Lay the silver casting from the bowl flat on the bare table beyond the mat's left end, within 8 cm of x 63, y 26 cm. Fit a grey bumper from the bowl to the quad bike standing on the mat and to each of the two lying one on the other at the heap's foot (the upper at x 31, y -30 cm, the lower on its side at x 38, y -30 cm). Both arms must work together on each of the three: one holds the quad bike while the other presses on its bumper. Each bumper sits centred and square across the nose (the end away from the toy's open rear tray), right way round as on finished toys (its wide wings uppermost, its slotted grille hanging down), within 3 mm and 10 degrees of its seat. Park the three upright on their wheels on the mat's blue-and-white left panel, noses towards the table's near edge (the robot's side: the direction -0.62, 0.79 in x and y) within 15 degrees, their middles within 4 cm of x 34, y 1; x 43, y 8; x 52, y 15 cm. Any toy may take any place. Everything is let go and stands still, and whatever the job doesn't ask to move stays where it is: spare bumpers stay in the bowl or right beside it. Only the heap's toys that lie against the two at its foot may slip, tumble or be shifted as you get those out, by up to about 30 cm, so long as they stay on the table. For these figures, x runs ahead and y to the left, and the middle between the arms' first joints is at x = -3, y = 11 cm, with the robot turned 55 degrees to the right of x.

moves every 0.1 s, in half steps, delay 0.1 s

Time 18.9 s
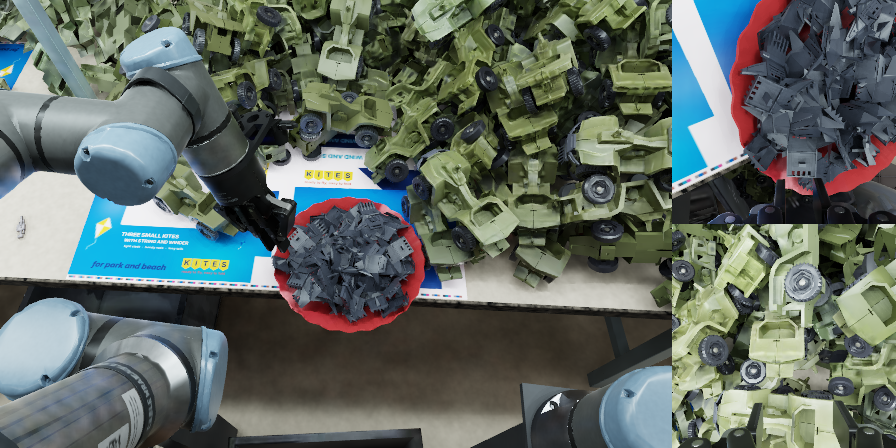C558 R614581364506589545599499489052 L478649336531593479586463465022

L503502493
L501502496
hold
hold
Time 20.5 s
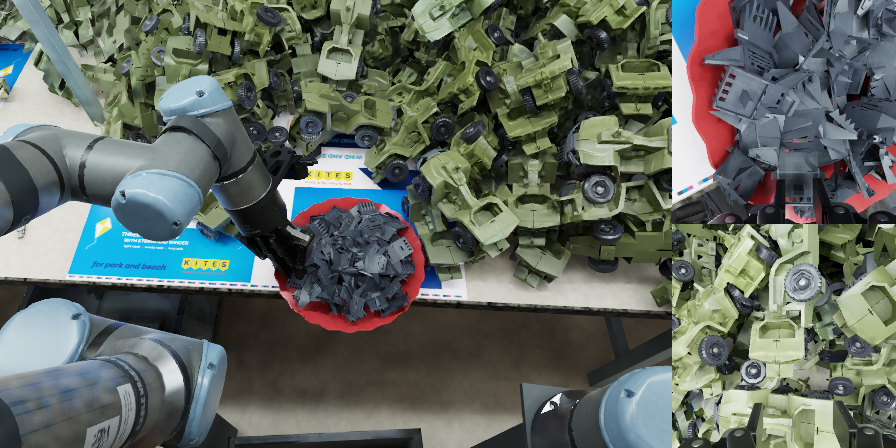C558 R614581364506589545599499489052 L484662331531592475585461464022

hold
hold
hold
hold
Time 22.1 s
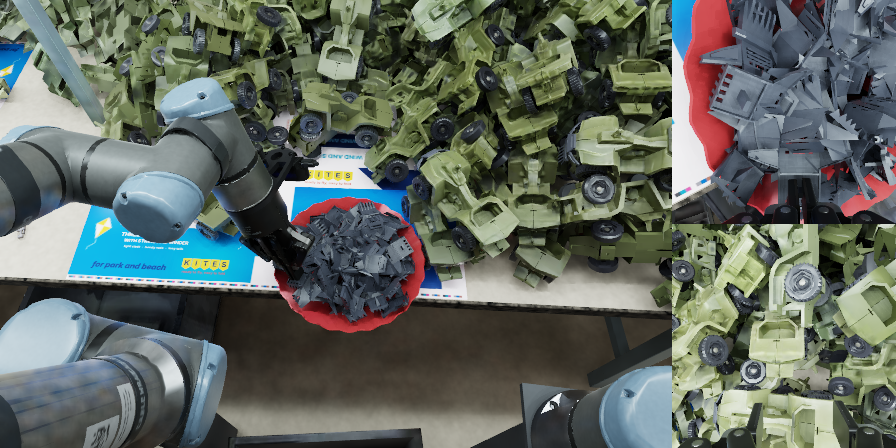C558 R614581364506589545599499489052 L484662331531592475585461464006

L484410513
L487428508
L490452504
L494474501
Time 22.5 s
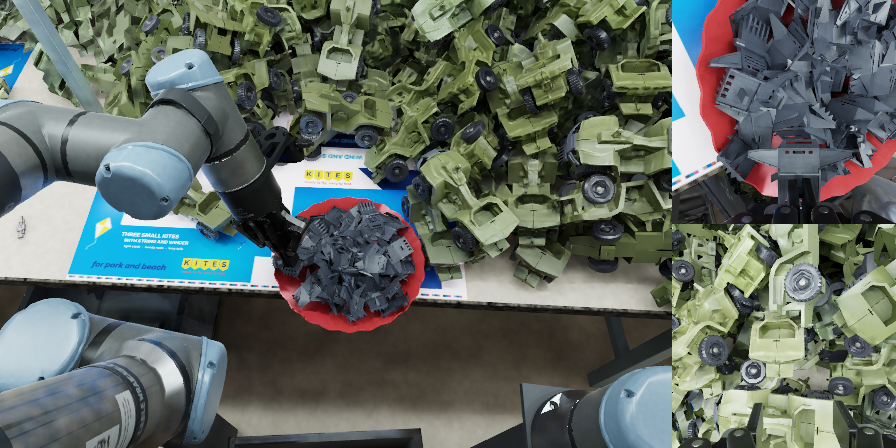C558 R614581364506589545599499489052 L483653333531592475585461464006

L496488501
L498494500
hold
hold
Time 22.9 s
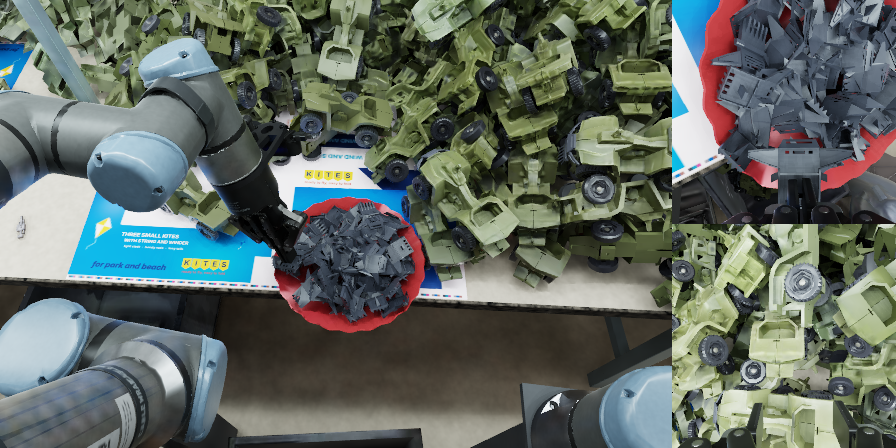C558 R614581364506589545599499489052 L482651333531592475585461464006

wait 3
R496500503500498500500
R486502511502490498500
R468506524505478495500
R442510538508464490500
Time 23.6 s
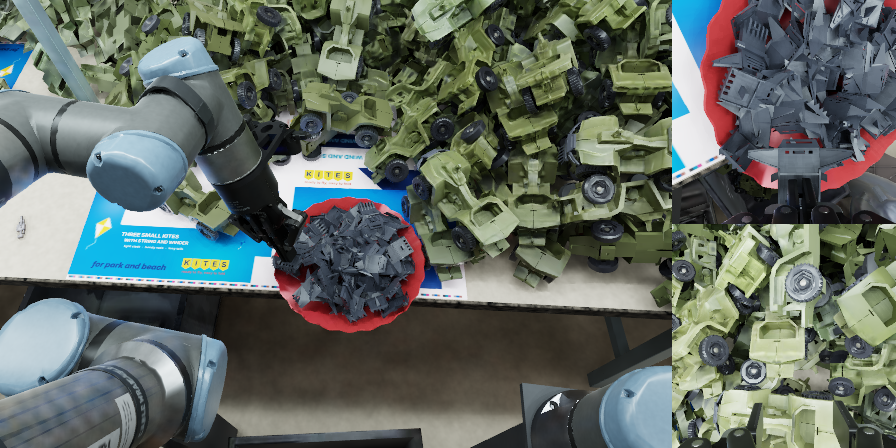C558 R613581364506589546599499490052 L482650333531592475585461464006

R416514553514448485500
R387518564517434481500
R362520570522422476500
R336524571528410473500
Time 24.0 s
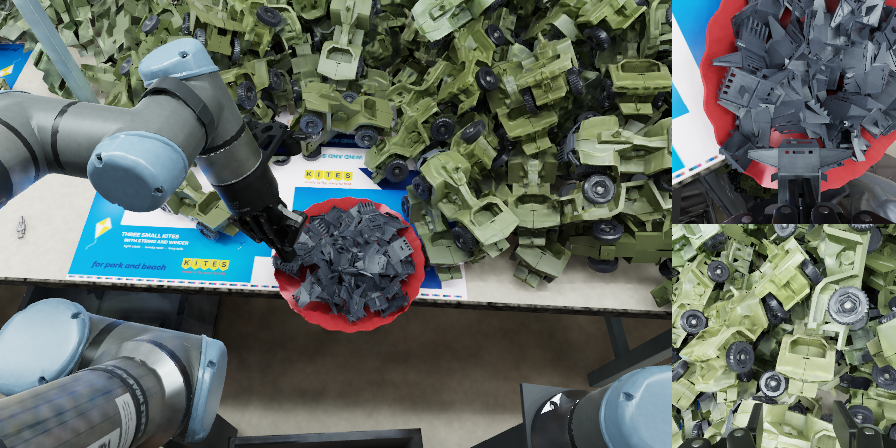C558 R604582370501586551599493509052 L482651333531592475585461464006

R310526565533400470500
R288526555537392467500
R269526540543386466500
R256526520548382463500
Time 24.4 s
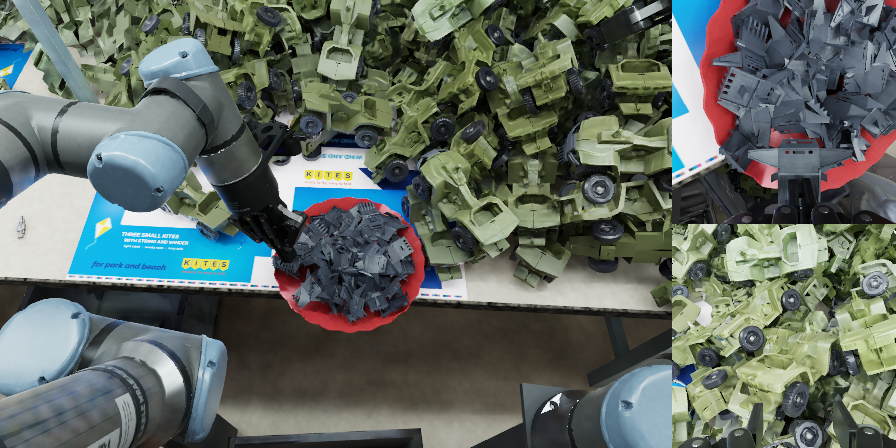C558 R583585378488580560586478546052 L482651333531592475585461464006

R248526497554378462500
R244524473559378464500
R246524448563378465500
R252522425568382468500
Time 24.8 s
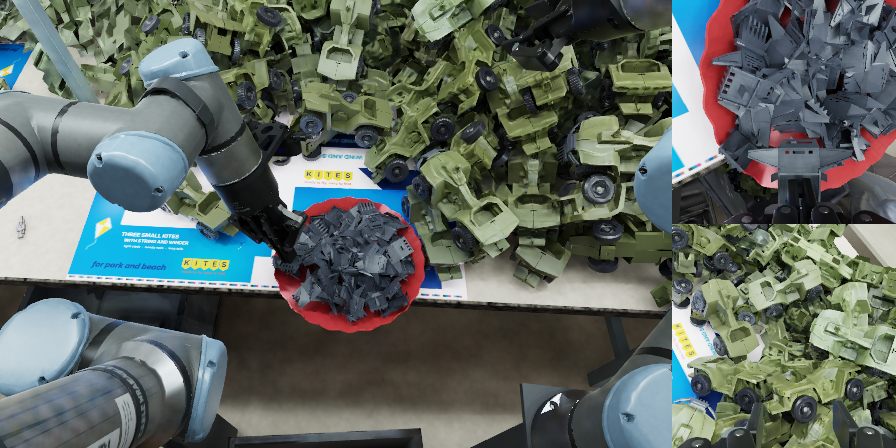C558 R553588380468569565550455574052 L482651333531592475585461464006

R264520403570386470500
R281518385571390474500
R299514372571396478500
R322512364570404482500
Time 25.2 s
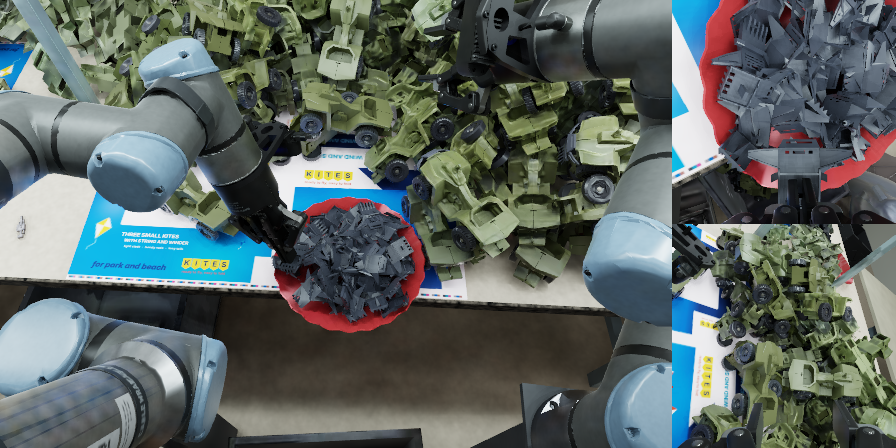C558 R524590370445557561506430571052 L482651333531592475585461464006

R344510360569412486500
R369508362565420491500
R390508369560430494500
R412506379554440497500
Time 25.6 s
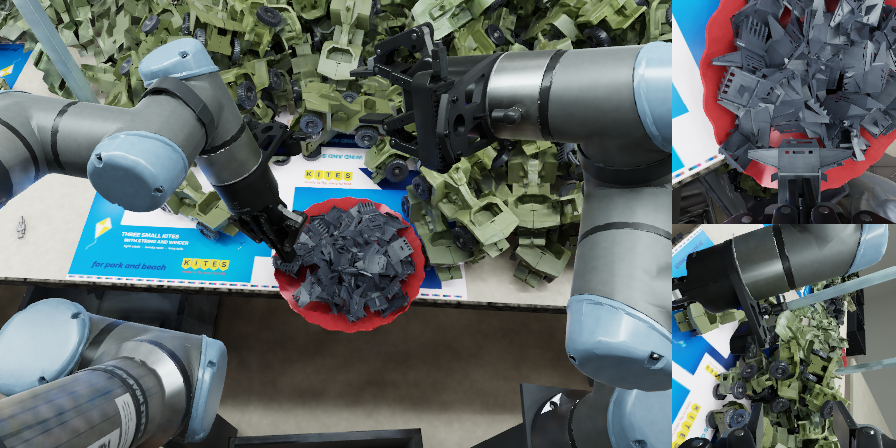C558 R504591353426545551478413545052 L482651333531592475585461464006

R431506394546450498500
R449504415536460498500
R465504437526472500500
R479502461516482499500
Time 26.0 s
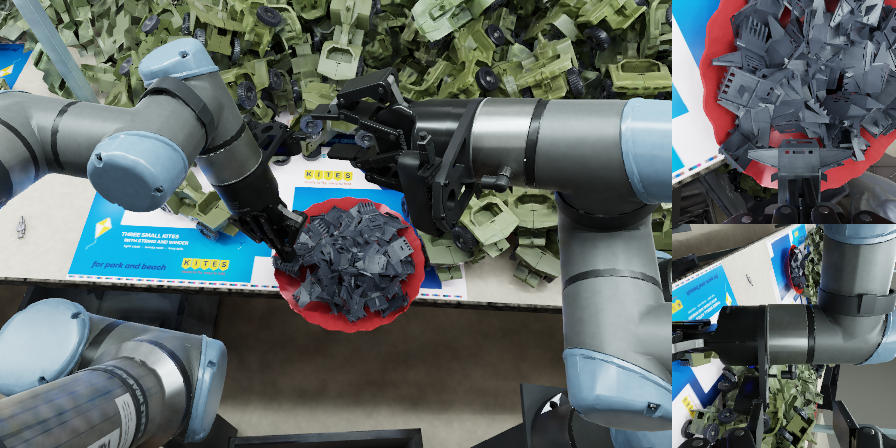C558 R495592340416536541470407521052 L482651333531592475585461464006

R488502478510490500500
R494502489506494499500
R497502494
hold
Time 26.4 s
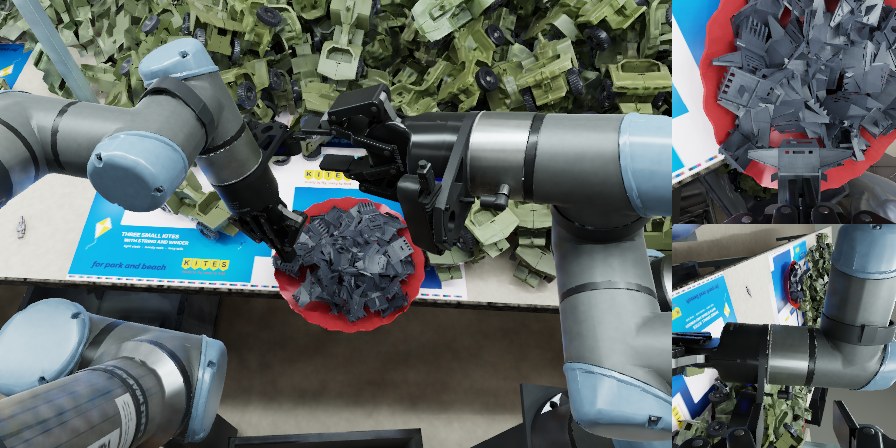C558 R493592337414534538469406514052 L482651333531592475585461464006

hold
hold
hold
hold
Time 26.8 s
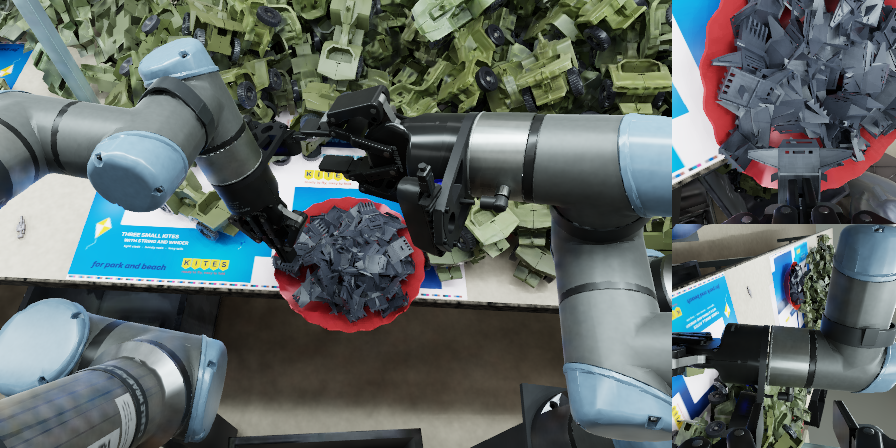C558 R493592336414534538468406513052 L482651333531592475585461464006

hold
L500502498496498501494
L497504492488492502494
L493506483477480506494
L489506473461466509494
L485506462445452513494
L483500450430438516494
L484492442414426521494
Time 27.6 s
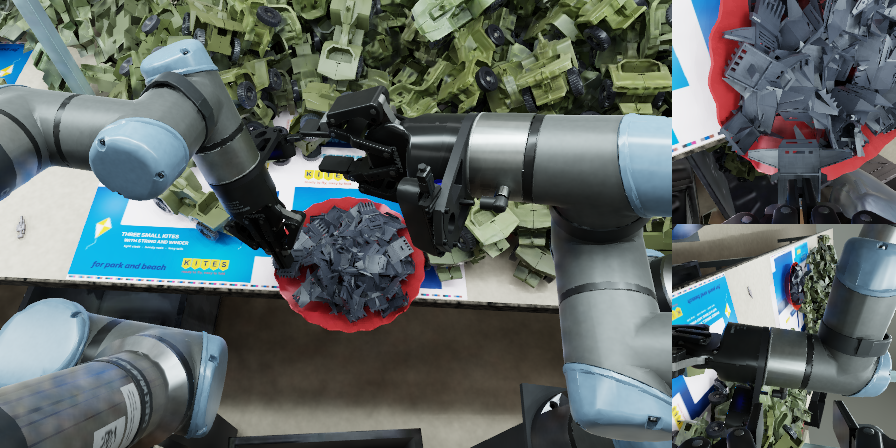C558 R493592336414534538468406513052 L481651330532589466590460481006

L487478437399416527494
L493462436386408532494
L498442440375404538494
L503422449365402541494
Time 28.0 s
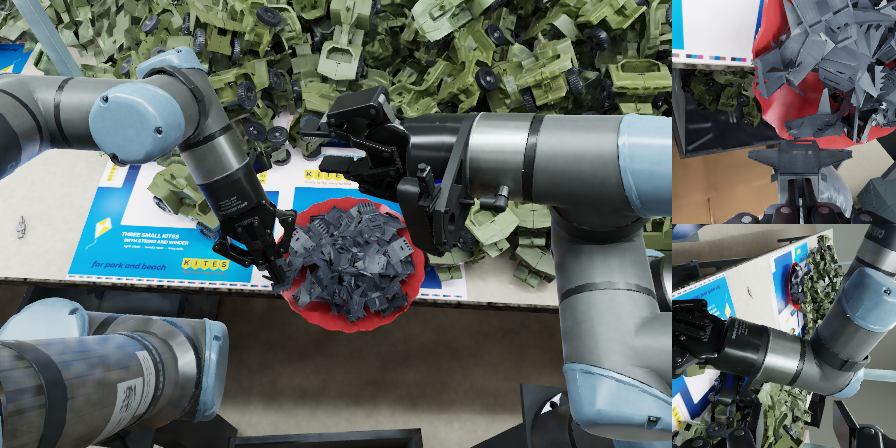C558 R493592336414534538468406513052 L479650323539574445592471526006

L510402462356404545494
L513382480350406546494
L516366499343412545494
L514354522341420544494
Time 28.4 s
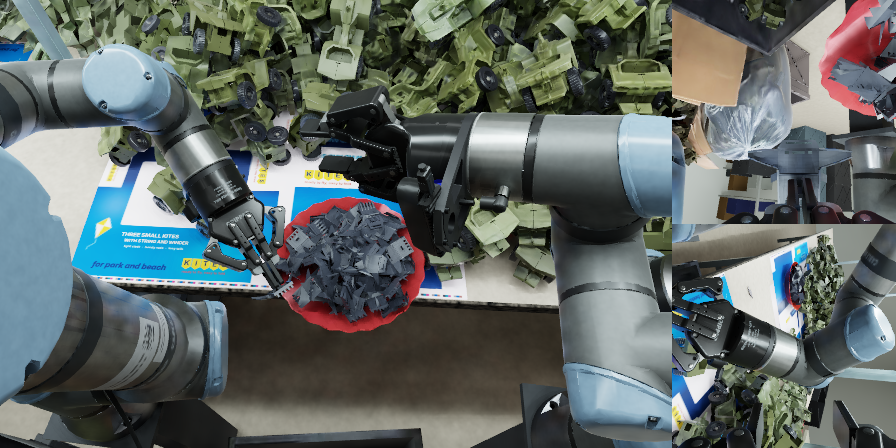C558 R493592336414534538468406513052 L480639317554545429574515566006

L512348545338428540494
L505346566342438535494
L498350584345448531494
L490358595354458523494
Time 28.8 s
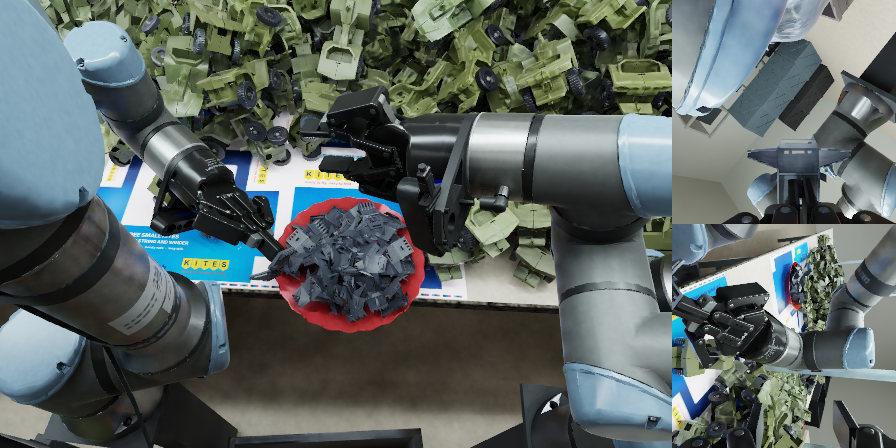C558 R493592336414534538468406513052 L481622321573508432546569557006

L483370600365466517494
L478386599378474511494
L476404594396480508494
L477424579416486504494
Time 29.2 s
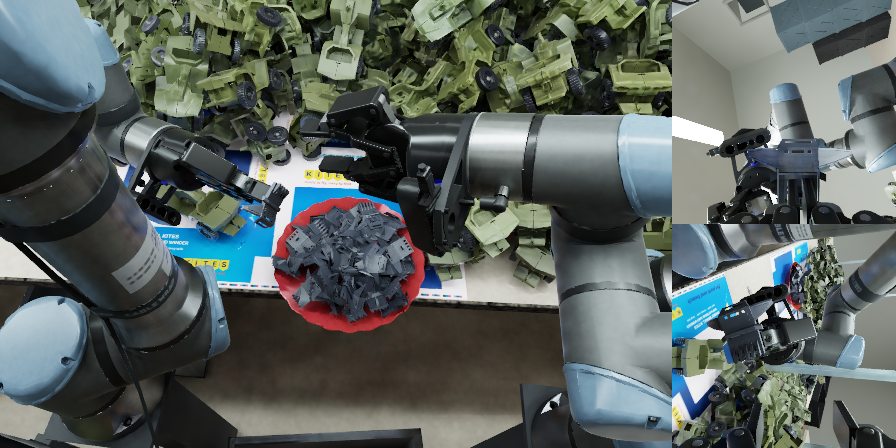C558 R493592336414534538468406513052 L480606332583479448532593515006

L480446560440490502494
L486466539462494501494
L492480524478496500494
L496490513488498500494
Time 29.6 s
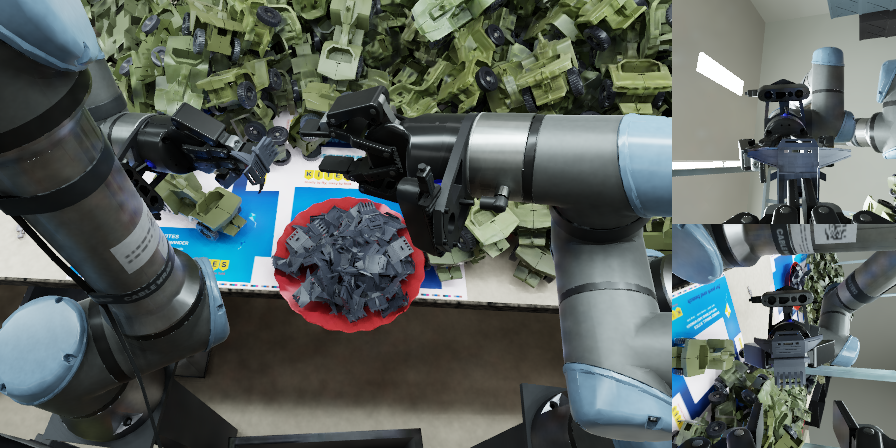C558 R493592336414534538468406513052 L478598340586467460531594489006

L499496506
hold
hold
hold
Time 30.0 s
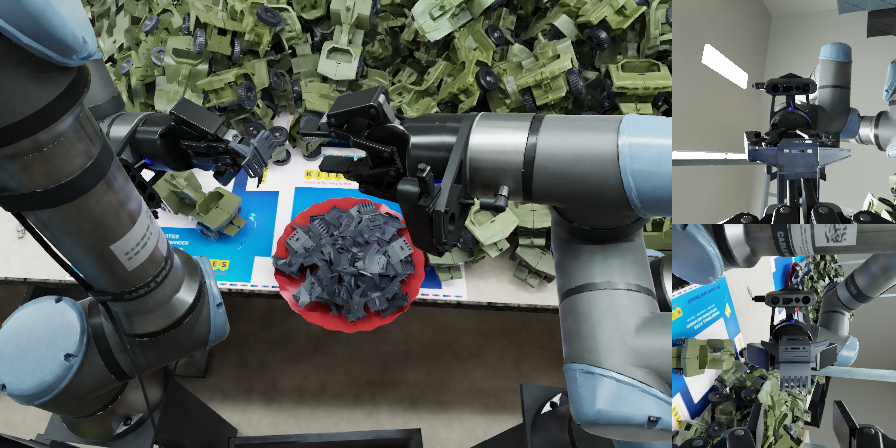C558 R493592336414534538468406513052 L477598341586466462531594486006

hold
R492500501
R469506509498498502500
R441514520496496503500
R414526533497494505500
R406536541497492505500
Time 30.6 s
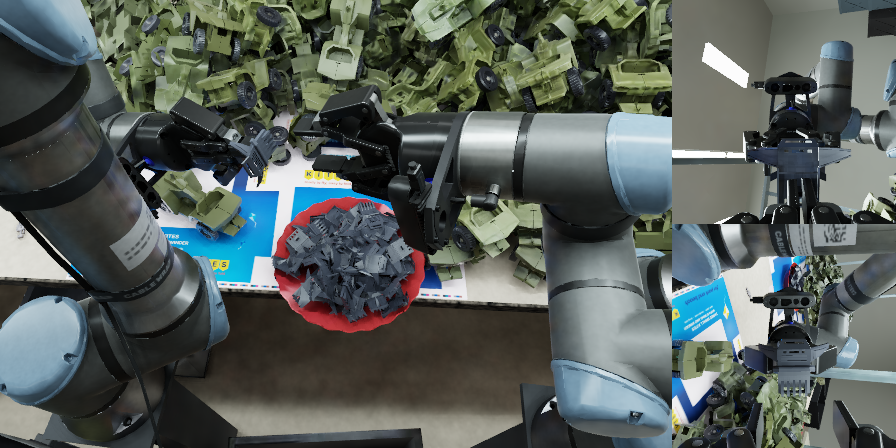C558 R490592337414534537469406514052 L477598341586466462531594486006

R417536539499494504500
R440530531
R465520520
R482512511
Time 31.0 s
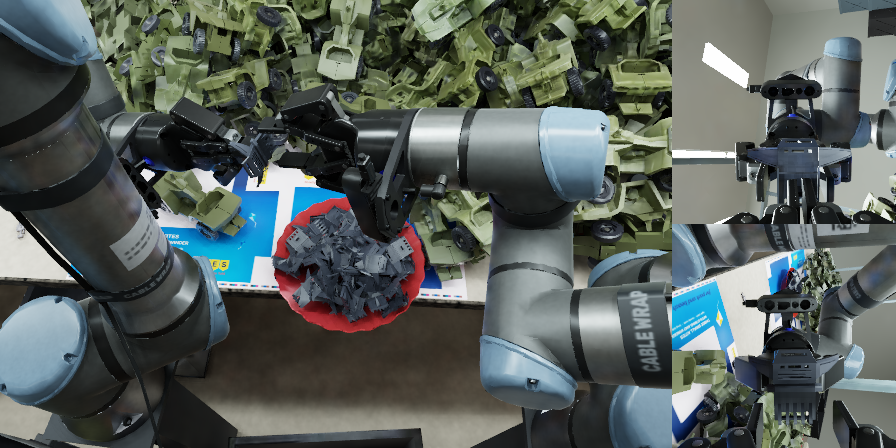C558 R480596342412533535470406514052 L477598341586466462531594486006

R491506506
R496502503
hold
hold
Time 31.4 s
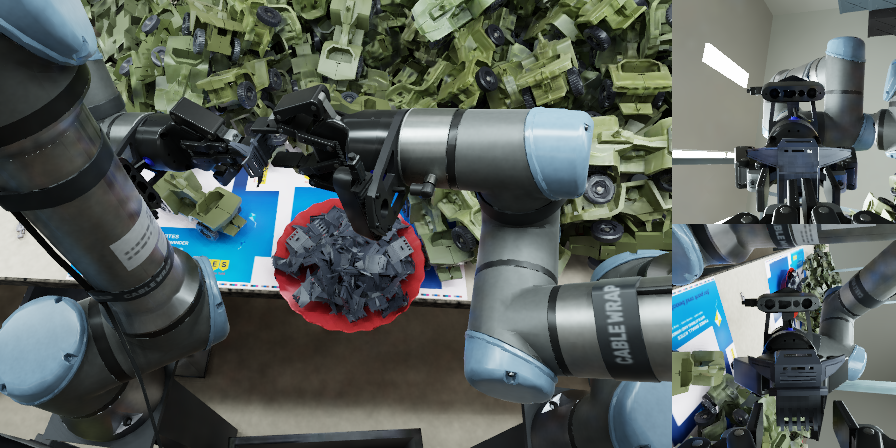C558 R478597343412533534470405514052 L477598341586466462531594486006

hold
R500500500500500500460
R500500498500500500460
R500500500500500500460
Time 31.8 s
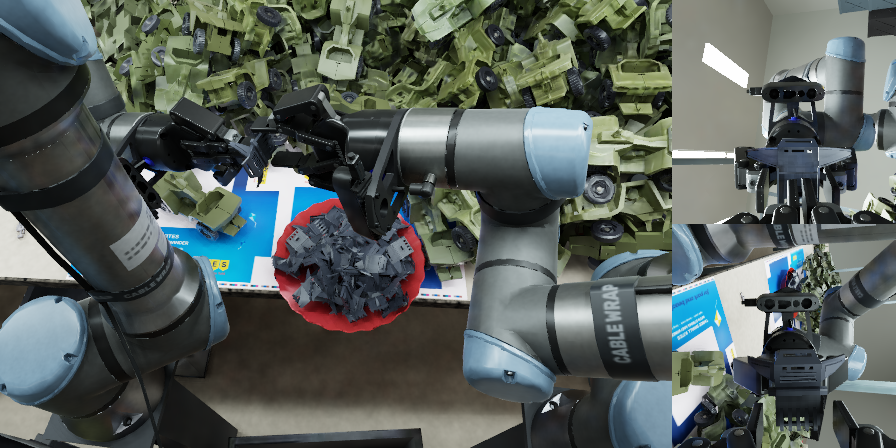C558 R478597343412533534470405514052 L477598341586466462531594486006

hold
R500500500500500500460
R500500500500500500463
R500500500500500500463
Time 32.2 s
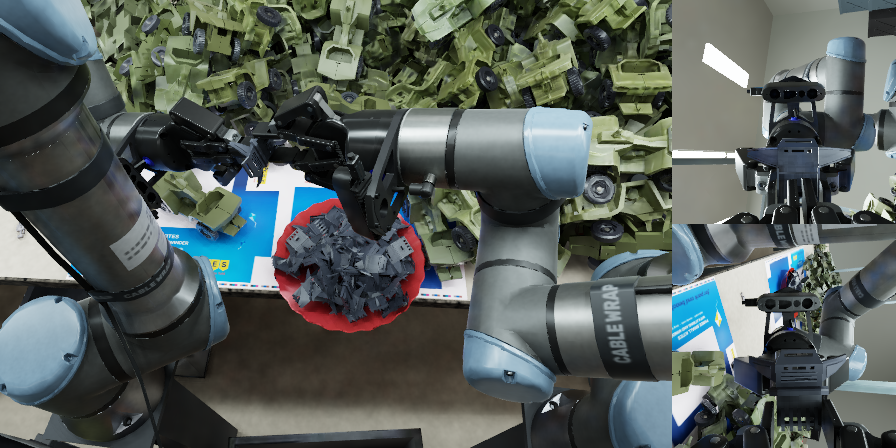C558 R478597343412533534470406514037 L477598341586466462531594486006

R500500500500500500463
L500500500502500500514
L498500500502500500509
L498500500502500500509
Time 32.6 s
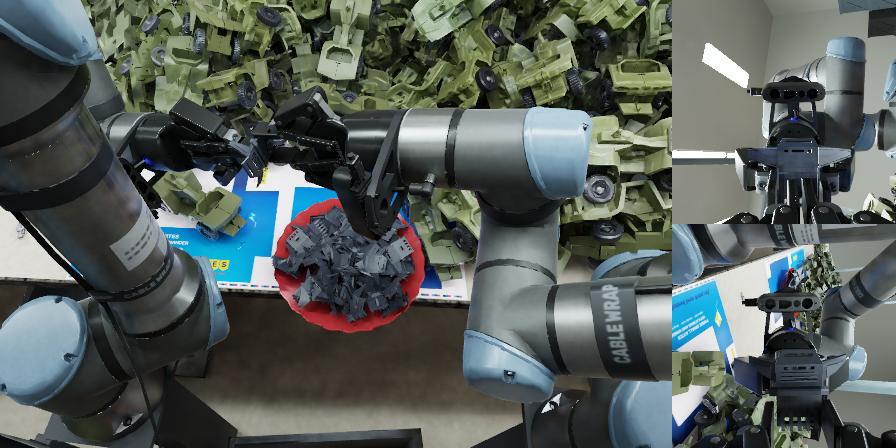C558 R478597343412533534470406514037 L477598341586466462531594486006

L500500500500500500509
hold
hold
hold
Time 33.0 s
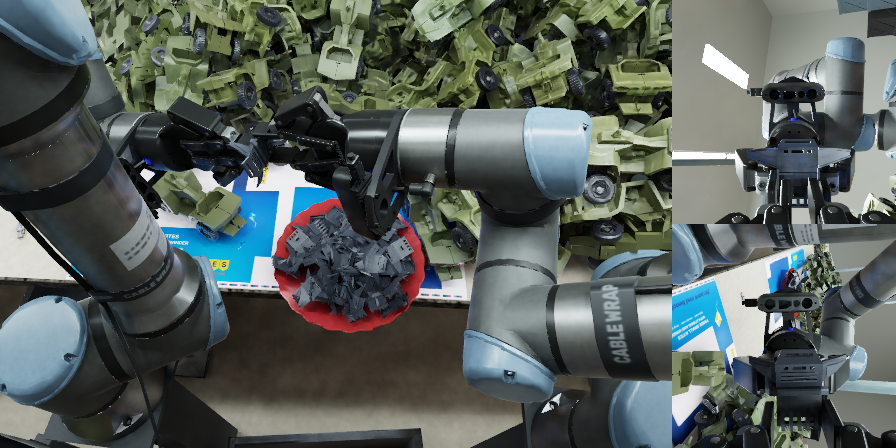C558 R478597343412533534470406514037 L477598341586466462531594486015

L496502501509506507500
L483510505531522525500
L462516517560538553500
L440510541590552584500
L422490568610554607500
L418462589613544613500
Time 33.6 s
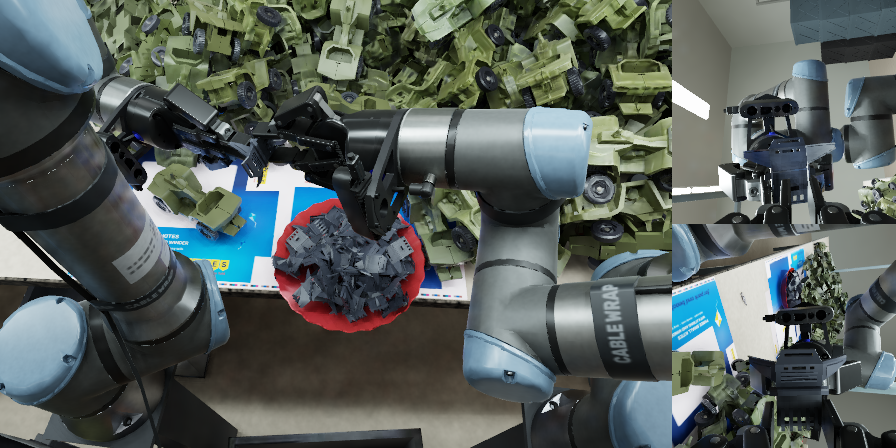C558 R478597343412533534470406514037 L473599342584491446513599503015

L428448589598530597500
L449450570570516567500
L469462546544508541500
L484476525524504520500
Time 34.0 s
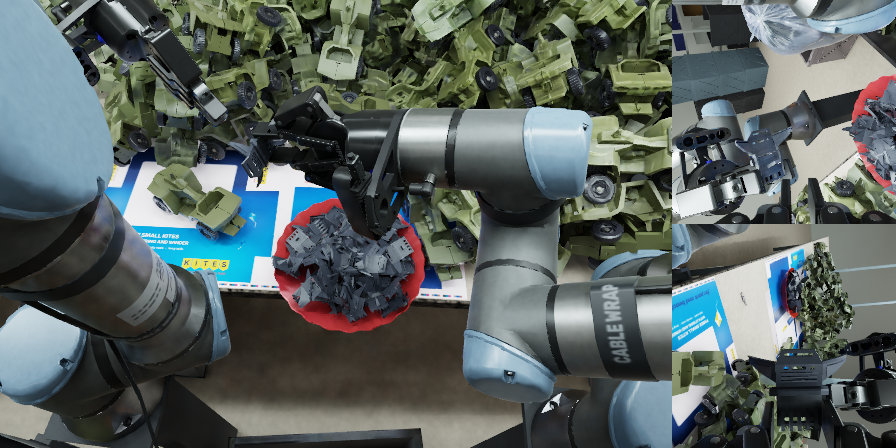C558 R478597343412533534470406514037 L465595352567546442478587543015

L492488512512502510500
L497494505505502505500
hold
hold
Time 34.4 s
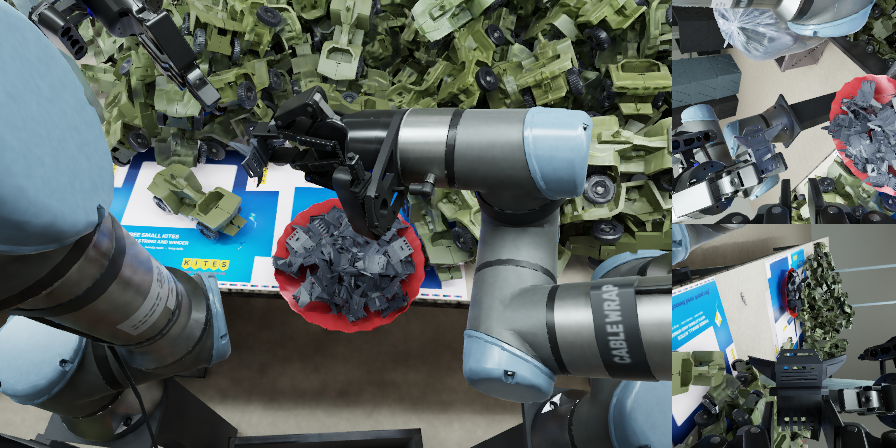C558 R478597343412533534470406514037 L463593354563555445473582550015

hold
hold
hold
hold
R500500500460514515490 L500502500500498498525
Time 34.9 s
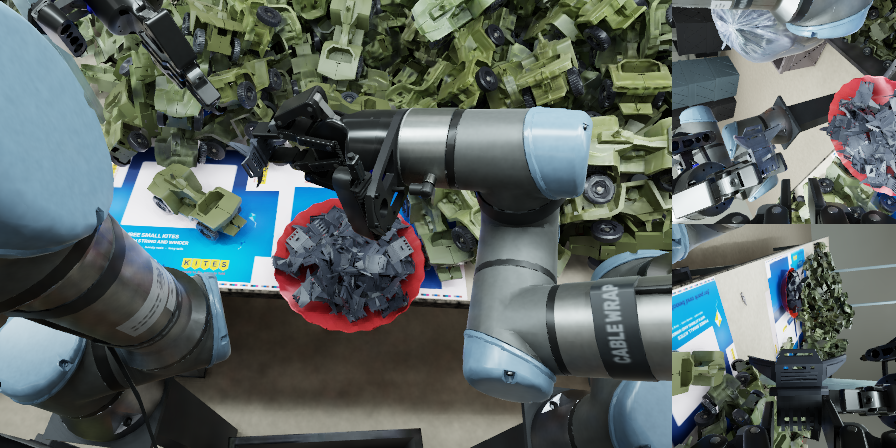C558 R478597343412533534470406514037 L463593354562555445472582551015

R500500500420528530490 L500502500500498498525
R500500500384542544490 L500502500500498498525
R500500500359552555490 L500500500500500500525
R500500500346558559490 L500500500500500500510
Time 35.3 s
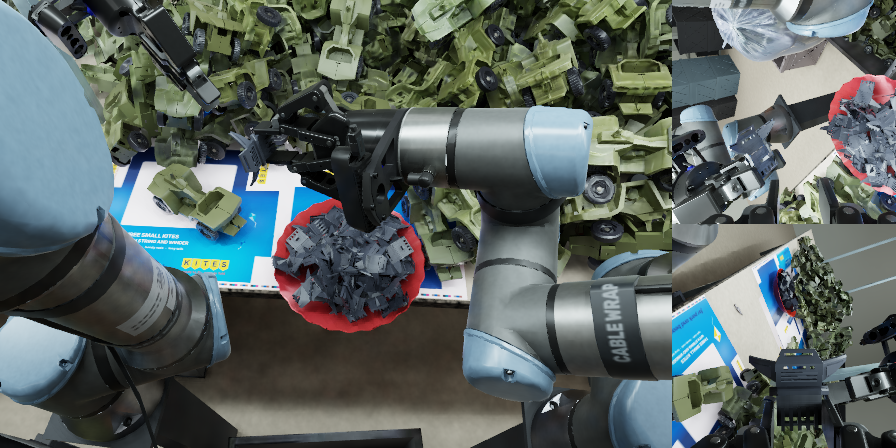C558 R478597343412533534482410540037 L463593354563555445472582550035

R500500500340560562490
R500500500334562563490
R500500500330562564490
R500502500367548551490
